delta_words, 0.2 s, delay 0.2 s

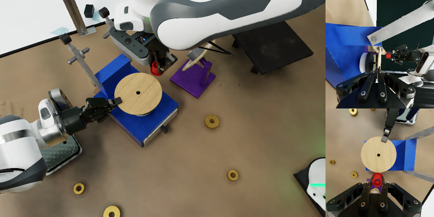R -19 563 409, 0 100 -1, -72 1 69, 33. L -141 622 319, 90 1 44, 1 -100 1, 5. Camera 788, 0 90 43, 100 0 0

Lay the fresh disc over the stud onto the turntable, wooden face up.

R right 0 tipaway 0 close 33 L right 2 down 10 away 1 tipnear 1 tipleft 1 close 4
